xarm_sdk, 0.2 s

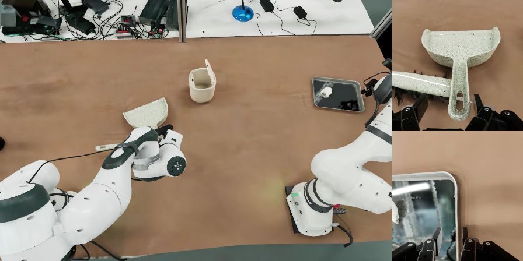R 533 -959 46, 7 42 -90, -16 -89 -43, 34. L 276 134 93, 61 29 -74, 40 -92 -3, 67. Camera -173 -12 1133, 43 -3 -90, -4 -100 1
right.set_servo_cartesian([532.6, -958.6, 46.0, -154.6, 0.0, -9.9])
right.set_gripper_position(338)
left.set_servo_cartesian([275.6, 134.0, 93.2, -177.8, -42.4, 22.1])
left.set_gripper_position(668)

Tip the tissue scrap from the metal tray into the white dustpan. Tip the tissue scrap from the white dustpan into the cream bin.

right.set_servo_cartesian([535.6, -956.7, 32.7, -154.6, 0.0, -10.0])
right.set_gripper_position(343)
left.set_servo_cartesian([284.4, 125.8, 81.4, -180.0, -44.4, 23.1])
left.set_gripper_position(671)
